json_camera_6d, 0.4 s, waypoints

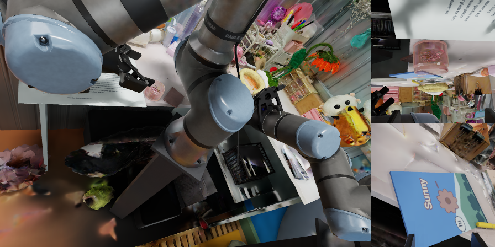R 186 -48 696, -31 -28 91, 88 -44 17, 62. L -105 -141 528, 52 3 85, -44 -85 29, 88. Camera 833, 47 -53 -71
{"right": {"position": [0.186, -0.048, 0.696], "rotation": [-0.352, -0.856, -0.378, 0.884, -0.437, 0.167], "gripper": 0.062}, "left": {"position": [-0.105, -0.141, 0.528], "rotation": [-0.731, 0.526, 0.435, -0.436, -0.850, 0.295], "gripper": 0.088}}

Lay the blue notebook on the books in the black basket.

{"right": {"position": [0.184, -0.009, 0.692], "rotation": [-0.726, -0.339, -0.599, 0.599, -0.740, -0.308], "gripper": 0.045}, "left": {"position": [-0.105, -0.141, 0.528], "rotation": [-0.731, 0.526, 0.435, -0.436, -0.850, 0.295], "gripper": 0.088}}
